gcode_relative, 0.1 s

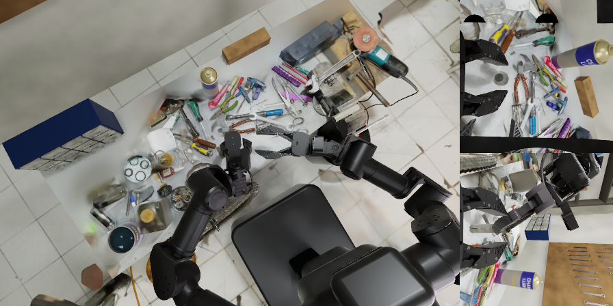R 458 -19 165, 55 81 -18, 83 -56 0, 58. L 499 49 117, 45 -20 -87, -40 -91 1, 56. Camera 397 134 1110, 8 -5 -100, -49 -87 0

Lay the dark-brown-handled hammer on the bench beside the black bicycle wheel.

T1 G91 G1 X0.0 Y0.0 Z0.0 A0.0 B0.0 C0.0 S57.6
T2 G91 G1 X-0.9 Y0.1 Z17.3 A0.1 B0.2 C0.0 S58.3
